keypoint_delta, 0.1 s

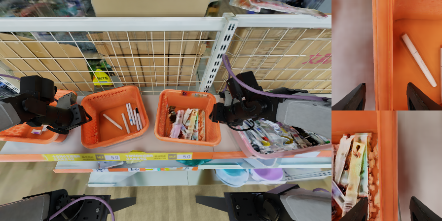R 210 472 263, -17 92 34, 97 22 -11, 42. L -327 473 249, 11 92 37, 92 -23 32, 42. Camera 562, 0 85 53, 100 0 0

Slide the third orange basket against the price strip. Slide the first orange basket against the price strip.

R501498501504500503495498504 L498498501493502501501498503
